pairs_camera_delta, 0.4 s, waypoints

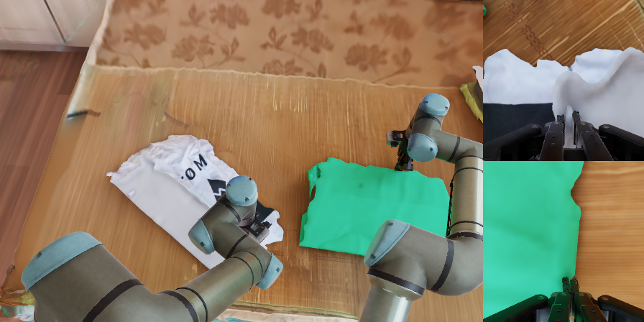R 541 21 1404, -1 57 82, 12 -81 57, 3. L -3 224 1231, -1 50 86, -68 63 -38, 10. Camera 1257, 0 -50 -86

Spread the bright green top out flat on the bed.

R: position x=-1 y=+0 z=-1 rotation rx=+0.1 ry=+0.2 rz=-0.1 grip=-3 | L: position x=+0 y=+1 z=+1 grip=-10
